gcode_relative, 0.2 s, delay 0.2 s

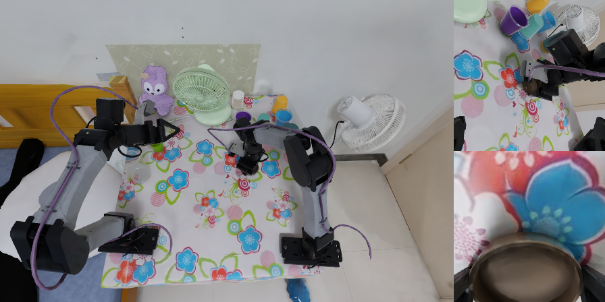R 316 -101 15, 0 -1 -100, 90 -44 0, 71. L 276 183 277, 49 -70 -51, -29 -69 67, 89. Camera -175 -13 909, 53 1 -85, 6 -100 3

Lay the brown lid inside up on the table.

T1 G91 G1 X0.1 Y0.3 Z0.2 A0.0 B-0.1 C0.0 S89.6
T2 G91 G1 X0.0 Y0.0 Z0.0 A0.0 B0.0 C0.0 S89.6
